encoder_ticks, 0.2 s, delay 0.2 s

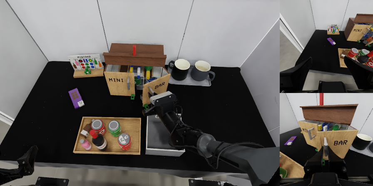R joints 38 91 -31 21 -40 -13, 354 -95 144, 88 40 -25, 42 -91 0, 10. L joints 1 0 -29 2 64 -5, 109 319 198, 84 7 -53, 10 -99 2, 99. Camera 21 -49 638, 57 1 -82, 2 -100 0
2479,3079,1693,2290,1594,1896,10,2055,2049,1713,2075,2773,1994,99

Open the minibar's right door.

2235,2997,1788,1854,1587,2153,5,2055,2049,1713,2075,2773,1994,99
